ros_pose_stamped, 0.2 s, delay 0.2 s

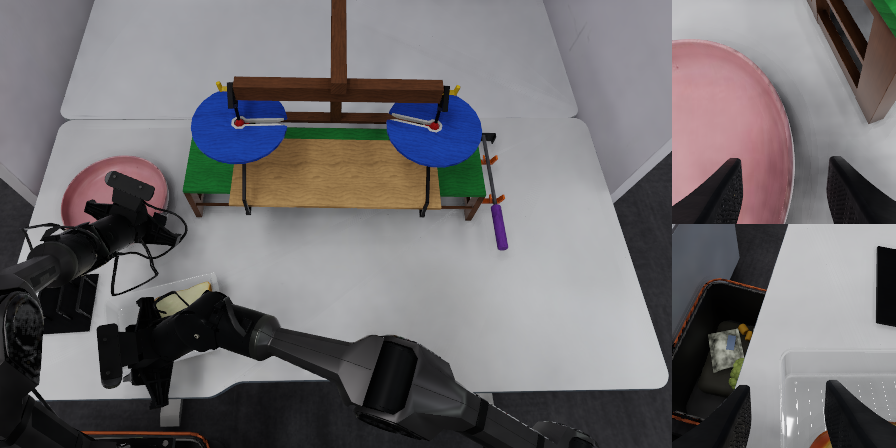R 155 318 81, -12 69 -71, 96 26 9, 39. L 430 333 71, 66 -7 -75, -33 -92 -20, 42. Camera 13 6 849, 45 -2 -89, -1 -100 2
right_pose: {position: {x: 0.1550, y: 0.3179, z: 0.0814}, orientation: {x: -0.551, y: -0.743, z: -0.262, w: 0.276}}
right_gripper: {position: 0.0391}
left_pose: {position: {x: 0.4303, y: 0.3329, z: 0.0707}, orientation: {x: -0.915, y: 0.192, z: -0.352, w: 0.034}}
left_gripper: {position: 0.0418}

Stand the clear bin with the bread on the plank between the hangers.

right_pose: {position: {x: 0.1543, y: 0.3239, z: 0.0622}, orientation: {x: -0.552, y: -0.742, z: -0.262, w: 0.275}}
right_gripper: {position: 0.0398}
left_pose: {position: {x: 0.4302, y: 0.3329, z: 0.0707}, orientation: {x: -0.915, y: 0.192, z: -0.352, w: 0.034}}
left_gripper: {position: 0.0421}
